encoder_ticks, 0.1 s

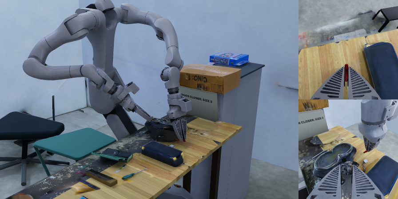R joints -141 -23 4 -154 3 -47 18, 307 -125 148, 62 39 -68, 53 -85 0, 32. L joints 0 -11 125 -58 -144 32 37, 503 -151 72, 25 -12 -96, -51 -86 -3, 9. Camera 882 -1666 849, -33 88 -34, 94 35 0
439,1783,2088,292,2087,1518,2250,32,2053,1925,3465,1387,405,2412,2473,9

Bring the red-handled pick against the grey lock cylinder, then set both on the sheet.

439,1780,2086,295,2085,1520,2251,0,2075,1924,3452,1409,434,2431,2477,0
